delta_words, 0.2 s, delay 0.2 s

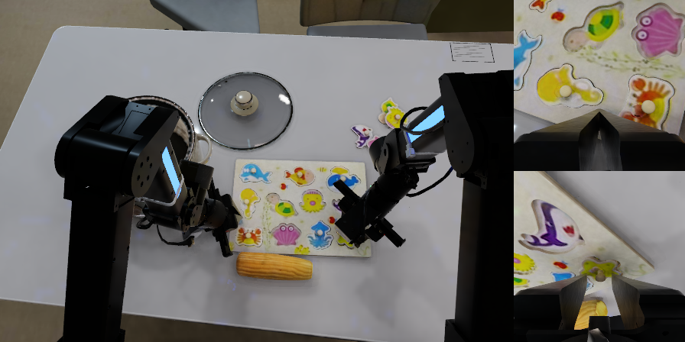R 143 826 272, -43 85 -30, 65 6 -76, 29. L -87 830 315, 46 86 23, 25 12 -96, 0. Camera 850, -5 89 46, 100 6 0

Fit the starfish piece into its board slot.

R up 1 near 1 close 29 L left 11 down 10 near 12 tipnear 3 ccw 1 tipleft 3
